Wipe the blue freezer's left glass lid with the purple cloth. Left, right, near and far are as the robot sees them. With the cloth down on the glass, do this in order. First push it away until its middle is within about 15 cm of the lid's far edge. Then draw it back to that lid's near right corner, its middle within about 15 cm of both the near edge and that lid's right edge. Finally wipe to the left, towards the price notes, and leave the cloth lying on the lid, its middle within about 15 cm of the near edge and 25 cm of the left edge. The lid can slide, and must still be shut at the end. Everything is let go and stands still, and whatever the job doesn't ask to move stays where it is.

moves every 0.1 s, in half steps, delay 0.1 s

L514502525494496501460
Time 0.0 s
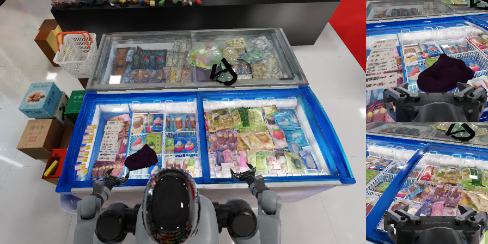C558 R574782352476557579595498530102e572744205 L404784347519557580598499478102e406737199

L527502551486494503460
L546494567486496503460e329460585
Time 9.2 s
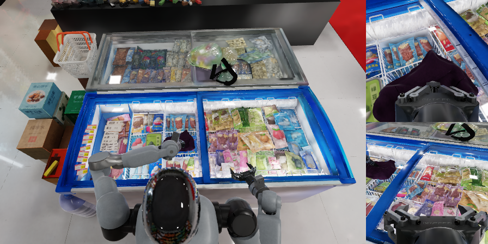C558 R574782352476557579595498530102e572744205 L494805398521580557593501464000e391734333

L537516417494510501500
L536516419494508501500
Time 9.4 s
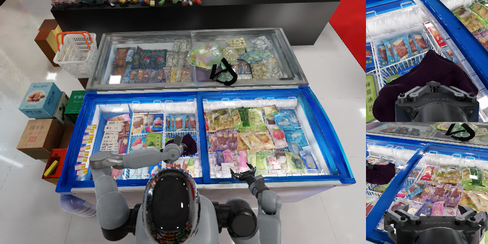C558 R574782352476557579595498530102e572744205 L497805394522580556593501462000e392734333

L537518417492508501500
L538518417492510501500
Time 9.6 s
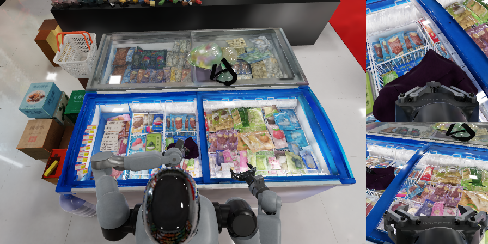C558 R574782352476557579595498530102e572744205 L501806385523581554592501460000e394736333

L534518419492510501500
L535518417492508501500e523506510
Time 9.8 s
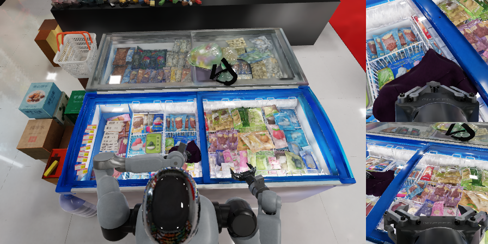C558 R574782352476557579595498530102e572744205 L503806380524582552591501458000e396736334

L535520417492508501500e527506513
L535520417492510503500
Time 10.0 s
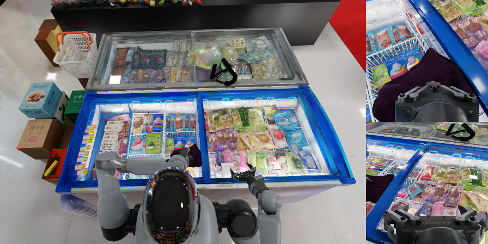C558 R574782352476557579595498530102e572744205 L507807373525583550590500456000e398737334

L524516438494506503500
L498516439496504502500
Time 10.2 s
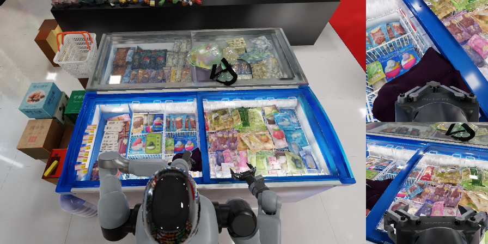C558 R574782352476557579595498530102e572744205 L510807368525584549589500454000e400738335

L470518435
L445516450496498502500
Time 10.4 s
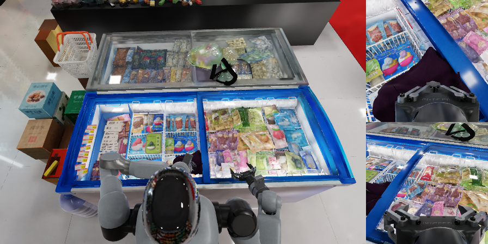C558 R574782352476557579595498530102e572744205 L508808363526583549589500454000e398739333

L428512475496492502500
L418510492498490502500
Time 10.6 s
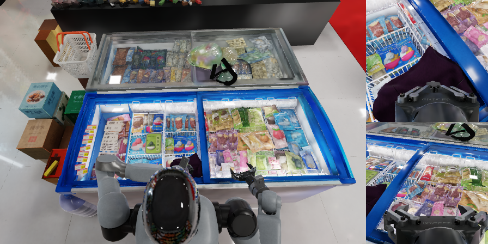C558 R574782352476557579595498530102e572744205 L501808361524584549590499456000e393738330

L443510490498492502500
L443510490498492502500
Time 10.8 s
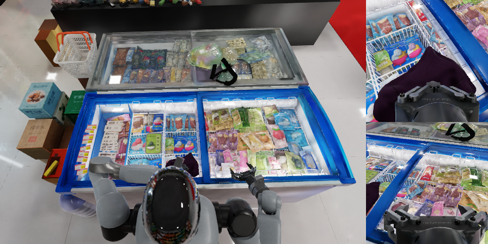C558 R574782352476557579595498530102e572744205 L495808361523584549591499459000e388736328

L431510491498492502500
L418510492500490502500
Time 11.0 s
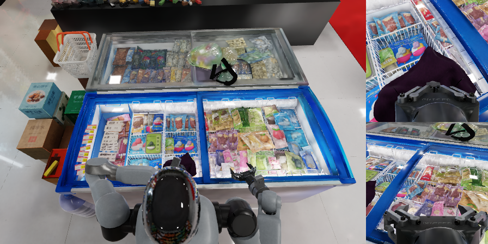C558 R574782352476557579595498530102e572744205 L489808361522584550592499461000e383735325

L441510490498492502500
L443512488498492502500
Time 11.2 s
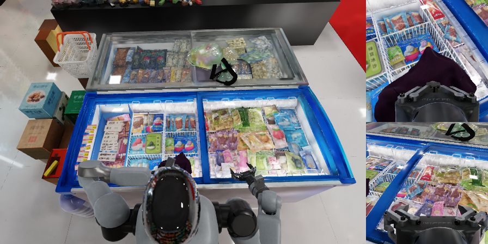C558 R574782352476557579595498530102e572744205 L482808361520583552594500465000e377732320

L431512491498490502500
L419512490498490502500
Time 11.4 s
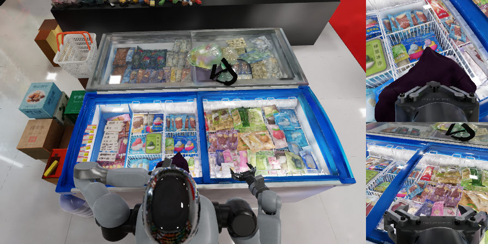C558 R574782352476557579595498530102e572744205 L475808361518583553595499468000e372729316

L441512490498492502500
L439512490498492502500
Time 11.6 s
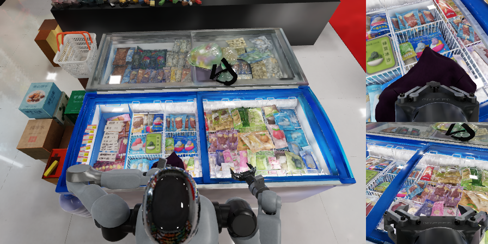C558 R574782352476557579595498530102e572744205 L471808361517583553595500470000e369727313

L429512489498490502500
L415512489498488504500e454474435
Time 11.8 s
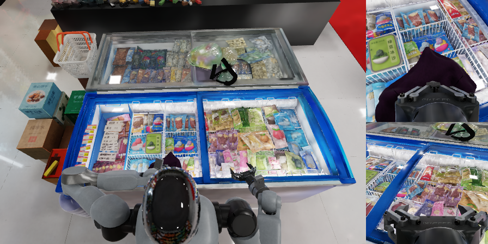C558 R574782352476557579595498530102e572744205 L463808361515583554597500474000e364724307

L441512488496492502500e469486451
L439512490496492502500
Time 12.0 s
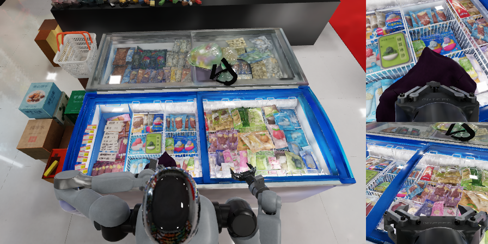C558 R574782352476557579595498530102e572744205 L458808361514583554597499476000e361722304

L429512491498490502500
L416512492498488504500
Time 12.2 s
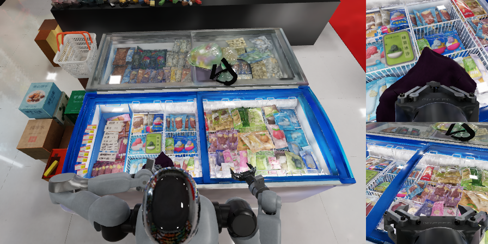C558 R574782352476557579595498530102e572744205 L452808361512583555598499479000e358719299

L419512490498488502500
L416512492498488502500
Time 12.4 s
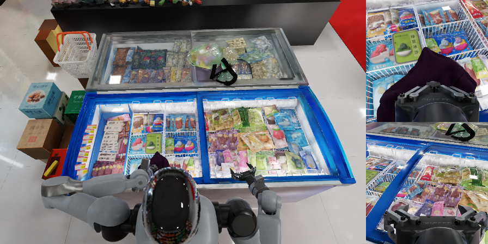C558 R574782352476557579595498530102e572744205 L445808361511582556598499483000e355715293

L417512490498488504500
L419512490496488504500
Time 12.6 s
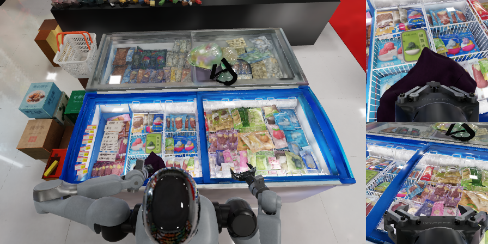C558 R574782352476557579595498530102e572744205 L437808361508582556599499487000e353710288

L419512490496490502500
L416512492498488502500e486462444
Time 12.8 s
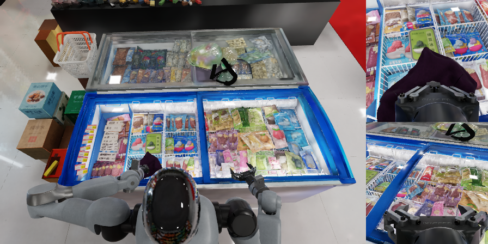C558 R574782352476557579595498530102e572744205 L431808361507583556599499489000e351706283

L410512493498486504500
L414512491498488502500
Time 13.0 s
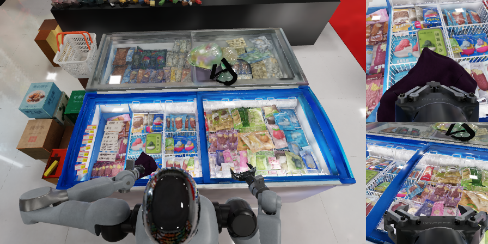C558 R574782352476557579595498530102e572744205 L423808361504582557600499493000e350702278

L412512493498488502500
L412512491498488504500
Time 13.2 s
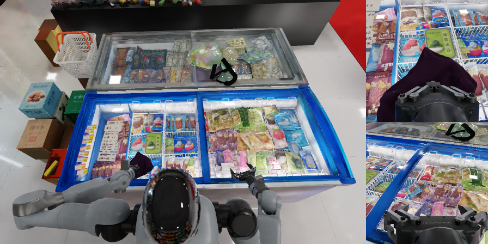C558 R574782352476557579595498530102e572744205 L416808361503582557600499497000e349698274

L412514491498488504500
L413514489498488502500
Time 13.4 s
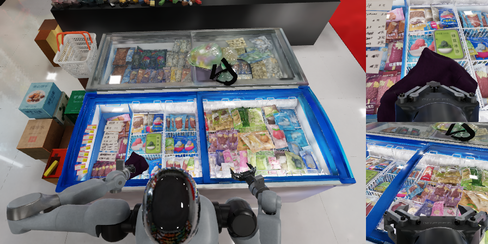C558 R574782352476557579595498530102e572744205 L408808362500582558600499500000e349694270

L441514488496490502500
L439514486496490502500
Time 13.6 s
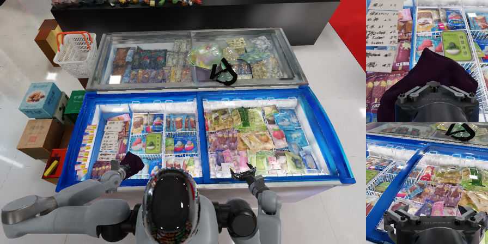C558 R574782352476557579595498530102e572744205 L402808362498581558600499504000e349692268

L429512487496490502500
L407514489496486504500
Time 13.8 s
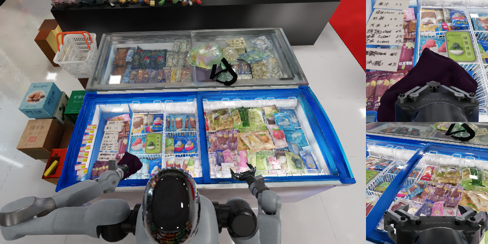C558 R574782352476557579595498530102e572744205 L397808362497581558600499506000e349689266

L433514487496490502500
L429514487496490502500
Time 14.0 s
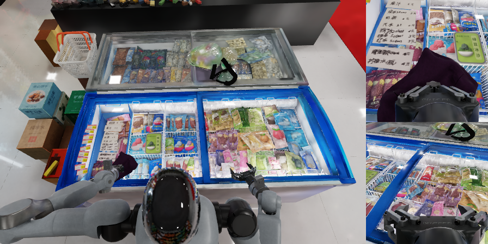C558 R574782352476557579595498530102e572744205 L391807362496581558600499509000e349687264

L419514486496488502500
L407514487496486504500
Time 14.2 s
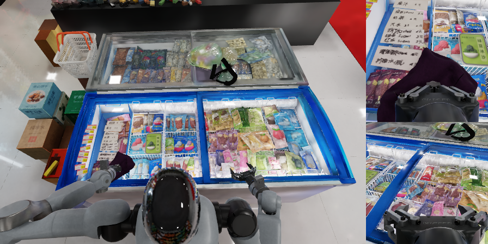C558 R574782352476557579595498530102e572744205 L385807362494581558599498512000e349685262

L431514487496490504500e502478500
L431514485496490502500e502476502
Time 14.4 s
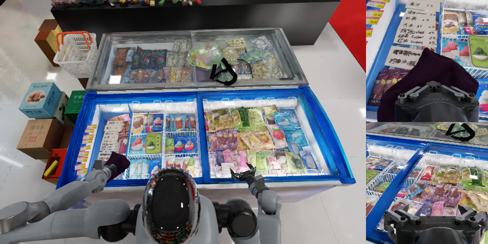C558 R574782352476557579595498530102e572744205 L378807362491581558599499516000e350683261

L425514482496488502500
L407514483496486504500
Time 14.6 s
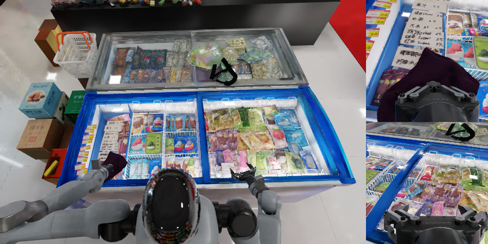C558 R574782352476557579595498530102e572744205 L372807362490581558598499519000e350681261

L433514483496490502500
L433516483496490502500
